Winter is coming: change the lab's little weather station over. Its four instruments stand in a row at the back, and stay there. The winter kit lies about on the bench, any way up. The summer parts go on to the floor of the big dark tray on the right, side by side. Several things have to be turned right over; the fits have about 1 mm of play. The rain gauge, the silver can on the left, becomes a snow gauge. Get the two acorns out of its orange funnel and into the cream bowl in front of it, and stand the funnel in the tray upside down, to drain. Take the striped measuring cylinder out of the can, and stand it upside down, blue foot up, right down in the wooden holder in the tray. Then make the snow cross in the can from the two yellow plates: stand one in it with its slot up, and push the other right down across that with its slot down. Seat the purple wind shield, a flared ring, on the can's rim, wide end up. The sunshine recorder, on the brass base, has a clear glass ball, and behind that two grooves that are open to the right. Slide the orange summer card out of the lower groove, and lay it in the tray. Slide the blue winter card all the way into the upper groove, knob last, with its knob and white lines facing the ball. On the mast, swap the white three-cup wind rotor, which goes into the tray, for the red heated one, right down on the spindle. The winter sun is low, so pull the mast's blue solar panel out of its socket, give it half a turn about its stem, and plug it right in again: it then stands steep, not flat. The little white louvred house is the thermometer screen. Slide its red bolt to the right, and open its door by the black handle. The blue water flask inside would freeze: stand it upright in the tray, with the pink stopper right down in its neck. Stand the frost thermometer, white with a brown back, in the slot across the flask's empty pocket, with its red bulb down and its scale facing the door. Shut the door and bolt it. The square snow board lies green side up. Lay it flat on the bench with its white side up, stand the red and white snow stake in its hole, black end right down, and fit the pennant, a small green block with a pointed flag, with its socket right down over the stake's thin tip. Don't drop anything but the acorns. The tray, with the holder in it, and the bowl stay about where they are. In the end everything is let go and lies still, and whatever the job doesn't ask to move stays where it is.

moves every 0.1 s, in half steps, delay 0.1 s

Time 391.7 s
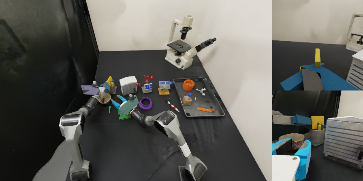C549 R455699400428508569569500573040 L445679430535495593592482464009

L502480499
L503482498
L503482498
L503480498
L502480499
L502482499
L503482498
L503470496
L503460496
L503456496
L503452496
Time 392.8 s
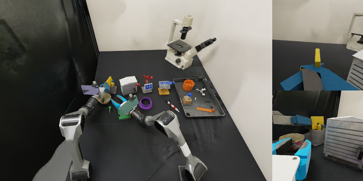C549 R455699400428508569569500573040 L444680430535495594592482465009

L505452497506502499492
L505452497508502498492
L505452497509502500492
L507452496509504500492
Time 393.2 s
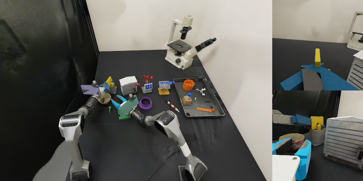C549 R455699400428508569569500573040 L444680430534497594592482466009

L507452496511504499492
L505452497511502499492
L504446495512502498492
L506438494514504497492
L506434494517504497492
L507428492520504496492
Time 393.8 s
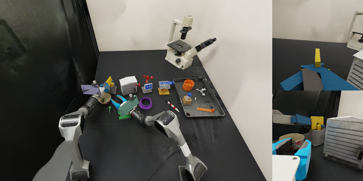C549 R455699400428508569569500573040 L444680430534497594592482466009

L507426492520504496492
L504426491520504496492
L501436493519502497492
L499440494516500496492
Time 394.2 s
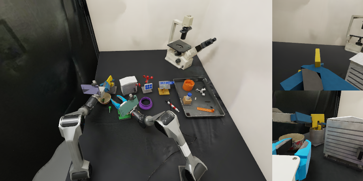C549 R455699400428508569569500573040 L445676429536493593591482463009

L497446495514500497492
L498450497512500498492
L502452495511502499492
L502452495511502499492
